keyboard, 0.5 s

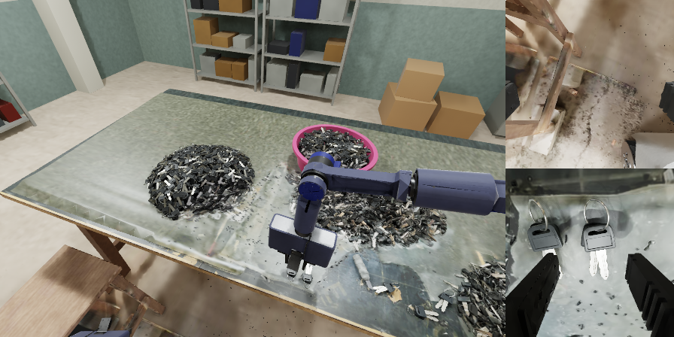R 119 614 315, 1 100 0, -92 1 39, 39. L -434 903 226, -1 86 51, 100 0 2, 82. Base. Camera 670, 0 66 75, 100 -1 0

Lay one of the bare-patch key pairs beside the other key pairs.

R> d137 f3 w13 i1 e8 l1 x1 B 0 0 0.2
